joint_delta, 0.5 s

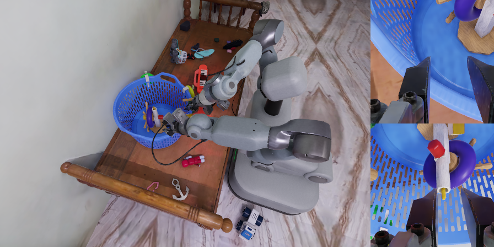R joints -85 -87 100 93 32 3 -78, 413 91 374, 57 -8 -82, 14 99 0, 18. L joints 55 74 -26 -116 -151 28 15, 485 223 340, 63 -21 -75, -31 -95 1, 26. Camera 241 638 1180, 16 -49 -86, -95 -31 0

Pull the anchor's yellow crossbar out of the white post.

R510535454437498603489499 L606484395536470453434499
